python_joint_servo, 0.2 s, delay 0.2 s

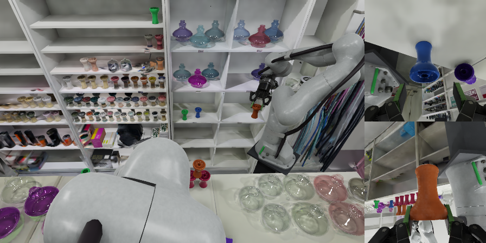R joints 31 -44 -89 -147 -15 96 50, 185 -613 362, -19 75 -63, -98 -22 3, 54. L joints -10 -24 -48 -163 -42 112 -11, 71 233 325, -51 8 -86, -20 -98 3, 80. Camera -206 473 1136, 53 -55 -65, -72 -69 0
right.servo_j([0.540, -0.774, -1.557, -2.571, -0.269, 1.670, 0.874])
right.gripper.move(0.054)
left.servo_j([-0.182, -0.426, -0.832, -2.844, -0.736, 1.953, -0.185])
left.gripper.move(0.080)

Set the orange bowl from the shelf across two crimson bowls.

right.servo_j([0.552, -0.810, -1.297, -2.594, -0.283, 1.479, 0.770])
right.gripper.move(0.014)
left.servo_j([-0.165, -0.399, -0.845, -2.841, -0.697, 1.965, -0.188])
